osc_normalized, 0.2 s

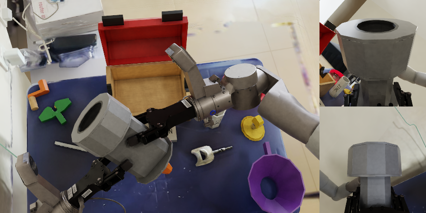R 378 41 271, -28 96 -1, 70 19 -69, 54. L 340 66 239, 49 -83 26, -69 -19 70, 67. Camera 153 12 988, 36 -5 -93, -14 -99 0

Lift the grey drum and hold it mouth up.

[0.000, 0.000, 0.000, 0.000, 0.000, 0.000, -0.09, 0.018, -0.028, 0.007, 0.000, 0.000, 0.000, -0.93]
